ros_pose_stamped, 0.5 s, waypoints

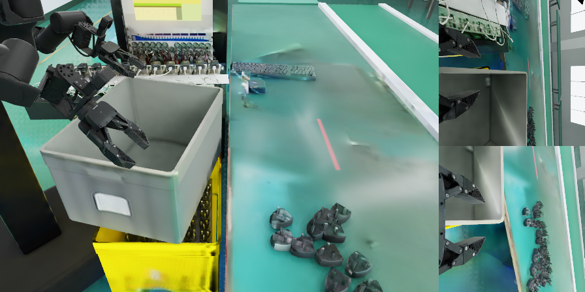R 30 -654 204, 38 -61 -70, -86 -51 -1, 72. L 328 -185 198, 44 -75 -49, -86 -51 0, 71. Camera -255 -1231 687, 56 58 -59, 72 -70 0
right_pose: {position: {x: 0.0301, y: -0.6543, z: 0.2037}, orientation: {x: 0.800, y: -0.456, z: 0.342, w: 0.187}}
right_gripper: {position: 0.0718}
left_pose: {position: {x: 0.3284, y: -0.1848, z: 0.1978}, orientation: {x: 0.750, y: -0.426, z: 0.438, w: 0.251}}
left_gripper: {position: 0.0711}

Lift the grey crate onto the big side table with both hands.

right_pose: {position: {x: 0.0325, y: -0.6601, z: 0.1788}, orientation: {x: 0.805, y: -0.453, z: 0.333, w: 0.190}}
right_gripper: {position: 0.0700}
left_pose: {position: {x: 0.3292, y: -0.1841, z: 0.1813}, orientation: {x: 0.751, y: -0.429, z: 0.437, w: 0.247}}
left_gripper: {position: 0.0701}
